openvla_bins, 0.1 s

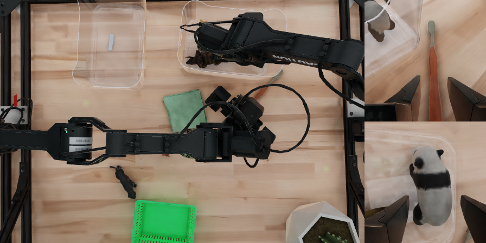R 191 -186 831, 33 -23 92, 95 9 -31, 50. L 179 -44 829, 53 -54 66, 73 68 -3, 26. Camera 870, -1 -4 -100

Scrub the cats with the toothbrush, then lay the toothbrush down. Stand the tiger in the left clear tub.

128 128 123 128 128 128 162 120 131 124 126 125 133 82
